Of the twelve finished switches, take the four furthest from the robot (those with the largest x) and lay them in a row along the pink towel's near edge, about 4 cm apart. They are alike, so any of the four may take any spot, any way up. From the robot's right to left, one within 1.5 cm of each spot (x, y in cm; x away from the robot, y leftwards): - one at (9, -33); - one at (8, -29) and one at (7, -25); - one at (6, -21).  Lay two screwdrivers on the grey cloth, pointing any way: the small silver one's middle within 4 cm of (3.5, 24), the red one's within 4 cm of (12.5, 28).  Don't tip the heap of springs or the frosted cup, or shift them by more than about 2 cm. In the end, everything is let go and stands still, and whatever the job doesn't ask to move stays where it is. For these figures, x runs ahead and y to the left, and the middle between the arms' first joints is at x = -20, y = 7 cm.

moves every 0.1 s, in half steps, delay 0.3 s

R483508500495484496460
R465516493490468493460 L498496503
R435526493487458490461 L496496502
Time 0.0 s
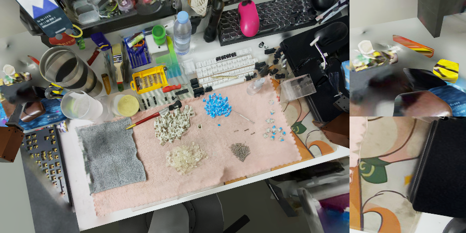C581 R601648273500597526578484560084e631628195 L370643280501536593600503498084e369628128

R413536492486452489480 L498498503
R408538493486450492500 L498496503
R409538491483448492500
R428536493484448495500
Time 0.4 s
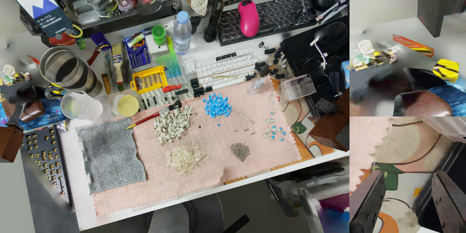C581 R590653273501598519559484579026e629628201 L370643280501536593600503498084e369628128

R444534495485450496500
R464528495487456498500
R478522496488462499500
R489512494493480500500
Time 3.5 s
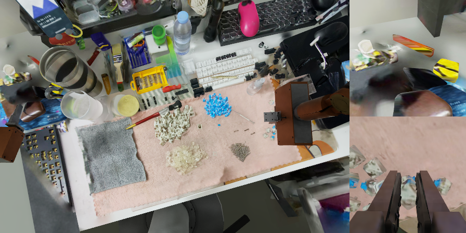C581 R568666270500600502501498600008e622627213 L370643280501536593600503498084e369628128

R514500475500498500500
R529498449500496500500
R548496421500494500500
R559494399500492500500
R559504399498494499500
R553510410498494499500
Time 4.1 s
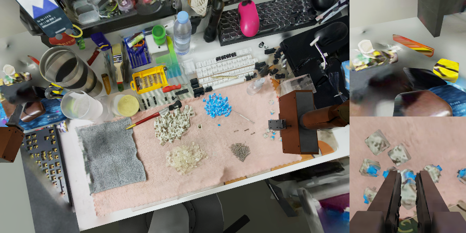C581 R573665262500600501499499600008e627627207 L370643280501536593600503498084e369628128

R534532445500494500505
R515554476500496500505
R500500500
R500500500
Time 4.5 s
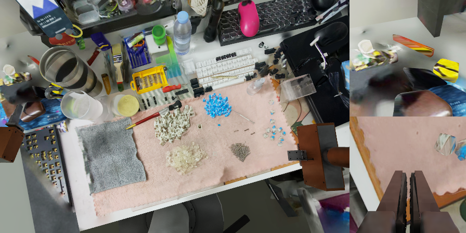C581 R584667243500600501494499600002e639626190 L370643280501536593600503498084e369628128

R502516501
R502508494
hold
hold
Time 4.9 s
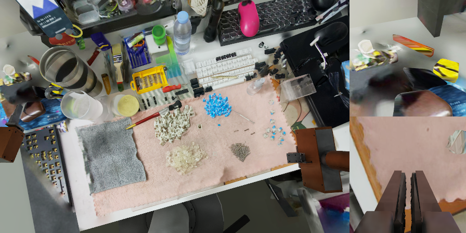C581 R585671241500600501492499600002e641626186 L370643280501536593600503498084e369628128

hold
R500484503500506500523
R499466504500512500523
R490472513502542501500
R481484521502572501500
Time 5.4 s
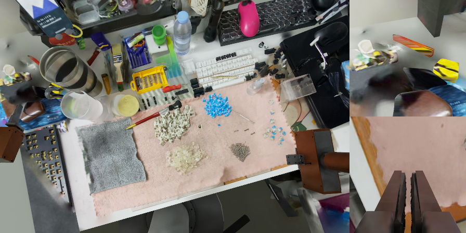C581 R585672241500600500493500600002e641626185 L370643280501536593600503498084e369628128

R479492521500588500500
R480496520500596500500
R481498515499600502500
R484500515499606502500
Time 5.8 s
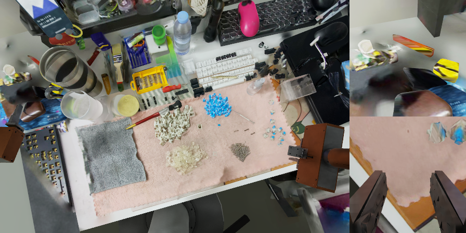C581 R583666244500600502525498597026e634629187 L370643280501536593600503498084e369628128

R486500512500602500500
R487500510500596500500
R490500507500584503500
R491500506502574501500
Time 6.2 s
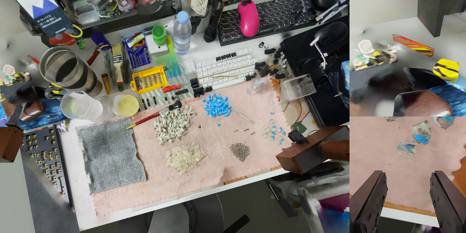C581 R580665249502600501591498541026e612637185 L370643280501536593600503498084e369628128

R493500502500540500500
R496500499499506502500
Re509500504
hold
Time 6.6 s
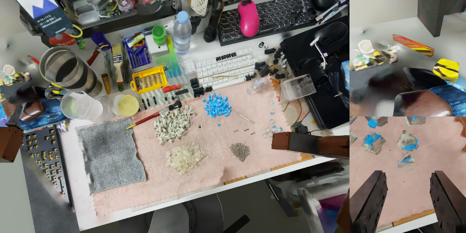C581 R578665251501600500599499483026e597639183 L370643280501536593600503498084e369628128

hold
hold
hold
R501518498
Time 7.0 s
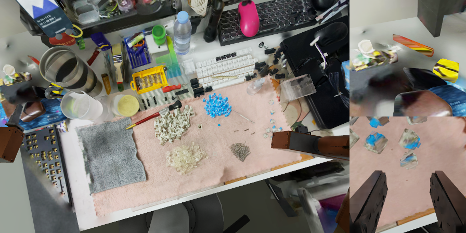C581 R578665251501600500598499481026e597639183 L370643280501536593600503498084e369628128

R502534497
R502540494
R501540496
R501528498
R500518500
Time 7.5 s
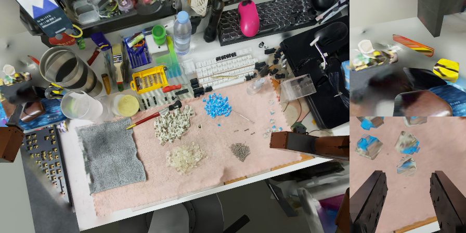C581 R579669251501600501598499481026e597640180 L370643280501536593600503498084e369628128

R500510500498500499480
R500502500498500499480
hold
hold
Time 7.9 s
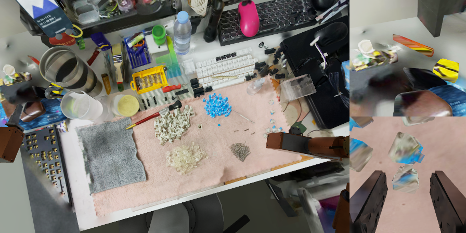C581 R579675251501600500598499481017e598640177 L370643280501536593600503498084e369628128

hold
R501486498
R500470500
R499458502
R499450502
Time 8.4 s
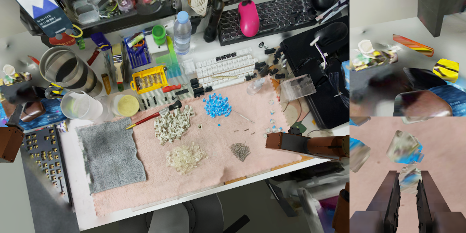C581 R579675250501600500598499481008e598640177 L370643280501536593600503498084e369628128

R500470500
R500494500
R500500500
hold
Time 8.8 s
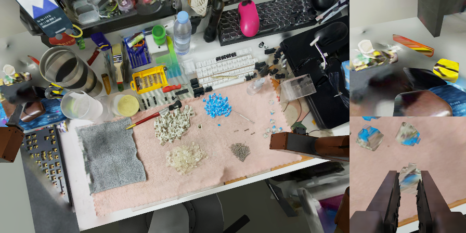C581 R578666250501600499598498482008e597640182 L370643280501536593600503498084e369628128

hold
R515496484502492501500
R530494467502486501500
R539508459500486500500
R539522455498482499500
R523534473498484499500
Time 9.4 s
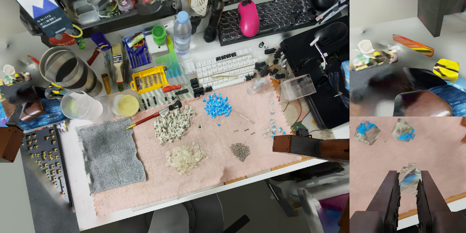C581 R580666248501600500599499485008e600639180 L370643280501536593600503498084e369628128

R508544493500488500500
R501534498
R500522497
R501512498500500500518e511498496
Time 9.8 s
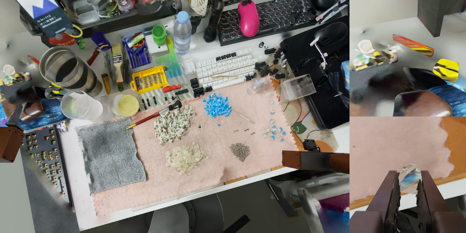C581 R586670242501600500600499497008e607639171 L370643280501536593600503498084e369628128

R500502500500500500518e513498502
R502500501500500500505
hold
hold
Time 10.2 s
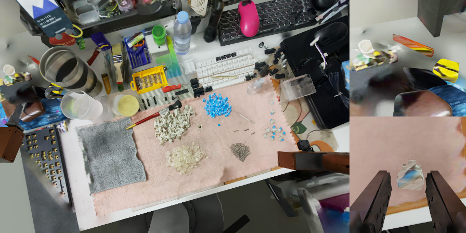C581 R586675241501600500600499499023e608638168 L370643280501536593600503498084e369628128

hold
R500478500
R500456500
R485448534500494500500
R471444568500490500500
R460464593503490500500
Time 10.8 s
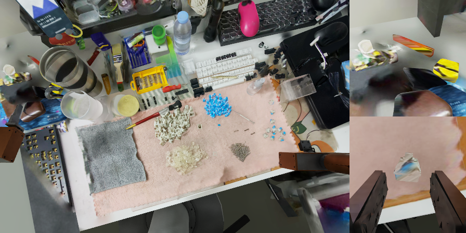C581 R586672240501600499600499499026e609638171 L370643280501536593600503498084e369628128

R454488603501488498500
R461498588500486500500
R467502573502488501500
R478506549500490500500
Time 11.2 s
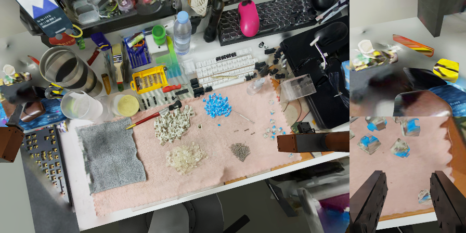C581 R580663256501600500600499506026e606637189 L370643280501536593600503498084e369628128

R486508532500490500500
R492504517
R499502504
hold
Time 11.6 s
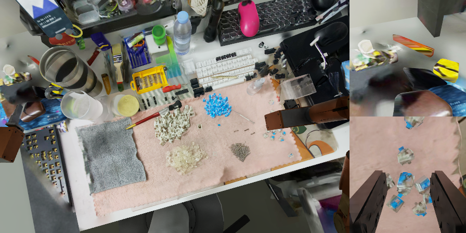C581 R574664269501600501599499514026e602635202 L370643280501536593600503498084e369628128

hold
R498518499
R498536499
R500540497
R500540497
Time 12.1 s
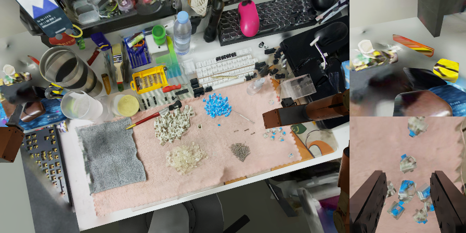C581 R573665271501600500599499516026e602635203 L370643280501536593600503498084e369628128

R500530497
R500520497
R500510500500500500480
R500502500500500500480
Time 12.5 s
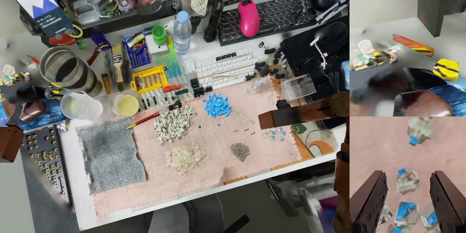C581 R573672271501600501599499516026e602636200 L370643280501536593600503498084e369628128

hold
hold
hold
R500484500
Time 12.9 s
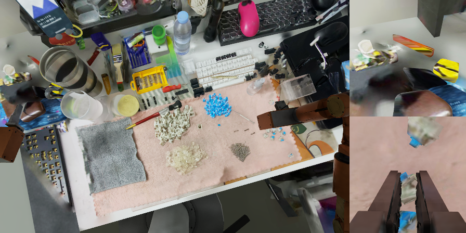C581 R573675270501600500599499516007e602636199 L370643280501536593600503498084e369628128

R500468500
R500458500
R499452502
R500472503
R500492503
hold
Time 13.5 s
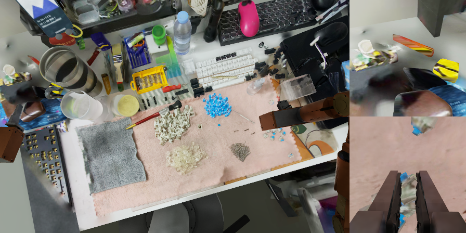C581 R573669269501600499599499517007e602636201 L370643280501536593600503498084e369628128

hold
R503498472
R507498445
R508496413
R511494390
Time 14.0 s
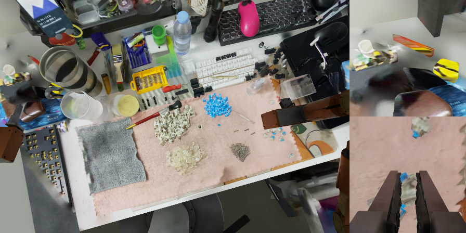C581 R573666269501600500599499517007e602635201 L370643280501536593600503498084e369628128

R511506393
R508514406
R505532444
R503550477
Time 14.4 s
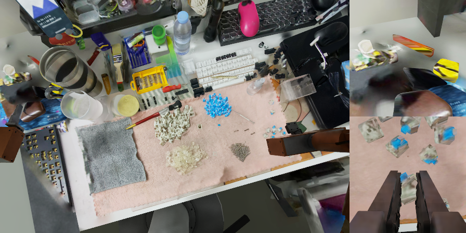C581 R575665253502600500599498517007e605638189 L370643280501536593600503498084e369628128

R502542491
R501528496
R498514499500500500519
R498504499500500500519
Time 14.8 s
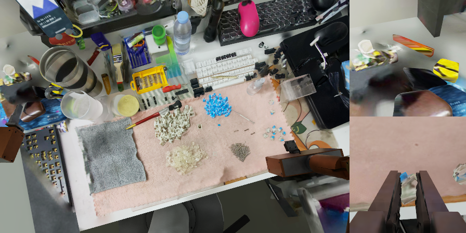C581 R576672240501600501599499516007e607639173 L370643280501536593600503498084e369628128

R500500500500500500505
hold
hold
hold
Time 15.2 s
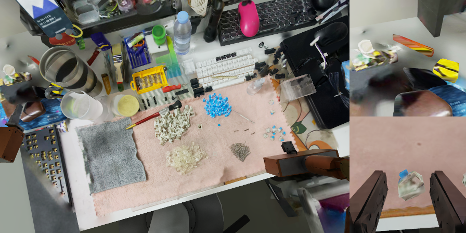C581 R576675240501600501599499516026e607639171 L370643280501536593600503498084e369628128

R500482500
R500466500
R498450526504500501500
R497438550507500500500
R494460584509500502500
R492486607510500503500
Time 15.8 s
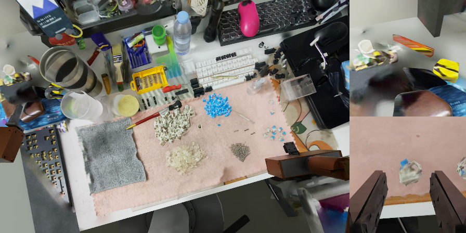C581 R576670240501600500599499516026e607639174 L370643280501536593600503498084e369628128

R494494604512500501500
R494496594512500501500
R495502576510500503500
R496506562509500502500
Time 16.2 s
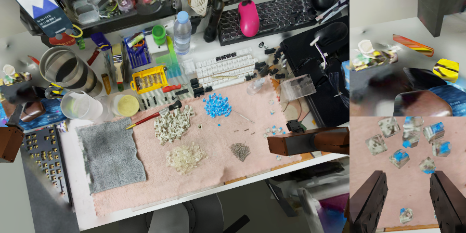C581 R574663258500600507599499516026e605638189 L370643280501536593600503498084e369628128

R497508543507500500500
R497508530507500500500
R499504514
hold
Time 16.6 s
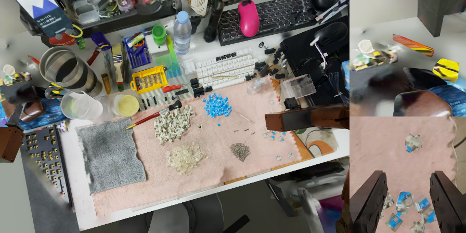C581 R573664274498599515599499516026e604636197 L370643280501536593600503498084e369628128

hold
hold
R502518501
R503536502
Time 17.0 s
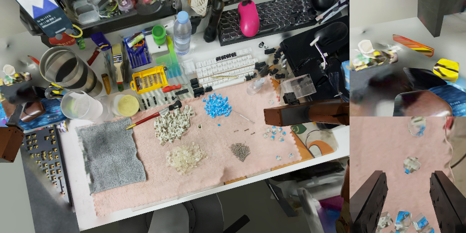C581 R573664277498598517599499516026e604636197 L370643280501536593600503498084e369628128

R503542502
R502540504
R500530503
R499520502
R500510500500500500481
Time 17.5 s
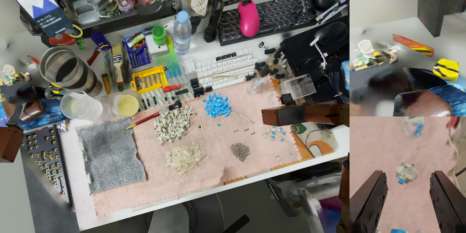C581 R574671278499598518599499516026e604637195 L370643280501536593600503498084e369628128

R500502500500500500481
hold
hold
hold
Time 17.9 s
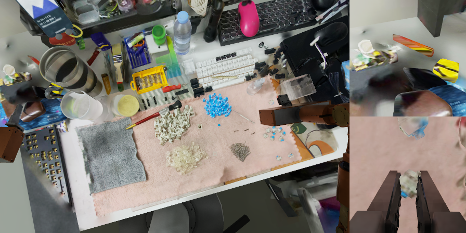C581 R574675278499598517599499516008e604637193 L370643280501536593600503498084e369628128

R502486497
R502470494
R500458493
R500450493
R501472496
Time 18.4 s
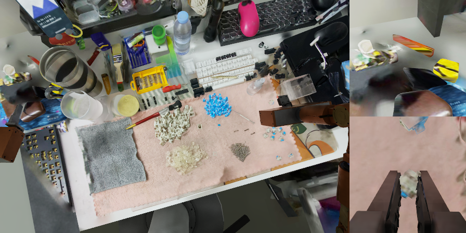C581 R574674277499599516599498516008e604637194 L370643280501536593600503498084e369628128

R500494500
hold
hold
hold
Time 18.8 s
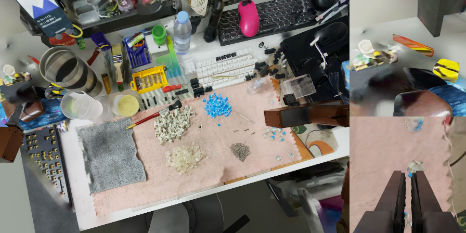C581 R574665277499598518599498517003e604636197 L370643280501536593600503498084e369628128

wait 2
R506516502490494497523
R510530503480488497523
R506534505484490498500
R504534505491494498500
R502526501
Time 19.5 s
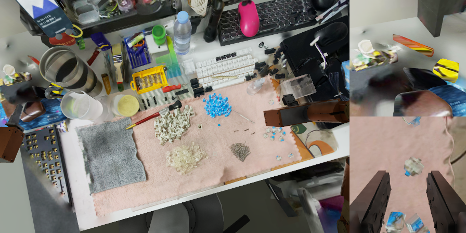C581 R575668276499599512598499519024e604636198 L370643280501536593600503498084e369628128

R500518500
R500510500
hold
hold
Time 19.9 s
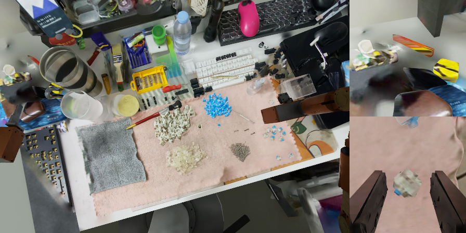C581 R576675277500600505597499523026e605635201 L370643280501536593600503498084e369628128

hold
R500500500500500500480
R500500500500500500480
hold
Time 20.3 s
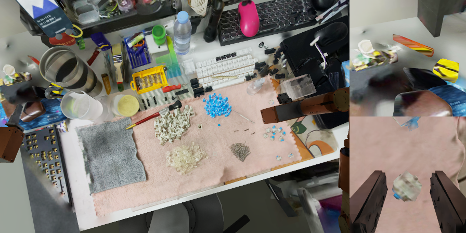C581 R576675277500600506597499523026e605635201 L370643280501536593600503498084e369628128

hold
hold
hold
hold
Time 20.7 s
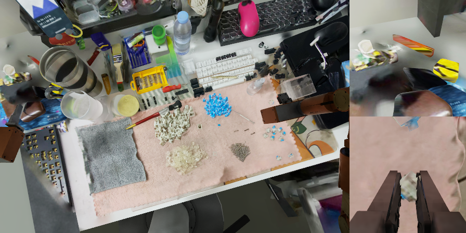C581 R576675277500600506597499523008e605635201 L370643280501536593600503498084e369628128

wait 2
R500488500
R501478498
R500470497
R500462497
R500478500
R500494503
hold
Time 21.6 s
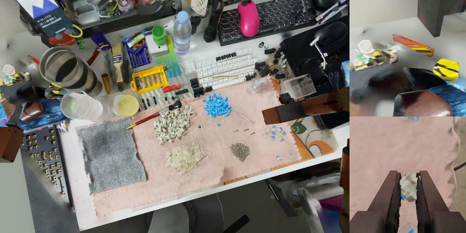C581 R576671276500600505597499524008e605635202 L370643280501536593600503498084e369628128

hold
R495500476500484500500
R488500453500468500500
R484502422498458499500
R479500401498452499500
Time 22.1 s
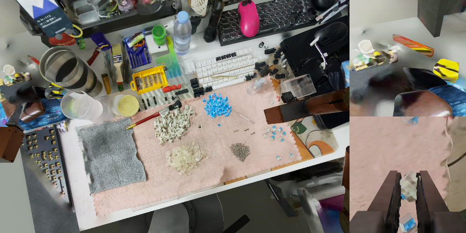C581 R576668276500600506597499524008e605634203 L370643280501536593600503498084e369628128

R477502395499450502500
R476502396499450502500
R480504407500454500500
R483506420500456500500
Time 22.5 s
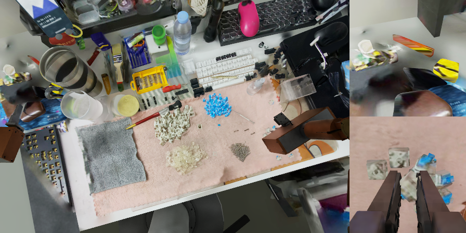C581 R572668261499600505586499552008e611636194 L370643280501536593600503498084e369628128

R489520444498472499500
R494532468500486500500
R496528485
R501522496
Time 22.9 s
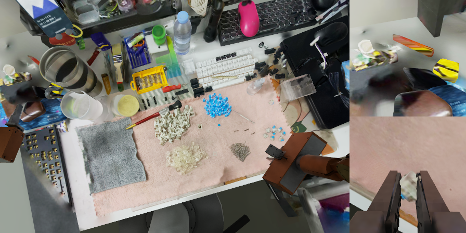C581 R566669240496600504559499581008e618636181 L370643280501536593600503498084e369628128

R500512500500500500519
R500502500501502498519
R500500500500500500505
hold
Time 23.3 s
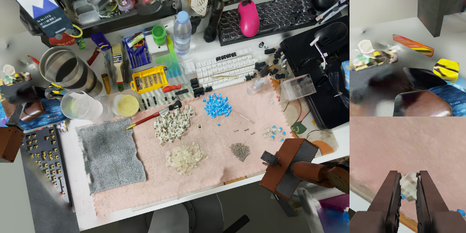C581 R566674237495600504556499583014e620636177 L370643280501536593600503498084e369628128

hold
hold
hold
R500478500501498498500
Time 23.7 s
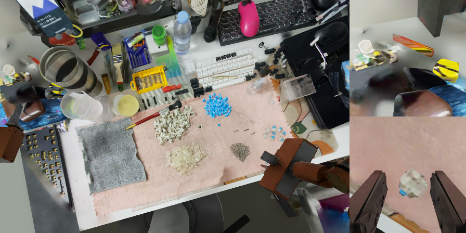C581 R566675237496600504556499583026e620636177 L370643280501536593600503498084e369628128

R500454500500496497500
R505448544501482496500
R512448584502470494500
R516468615502462491500
R517488630500458490500
R518494629500458490500
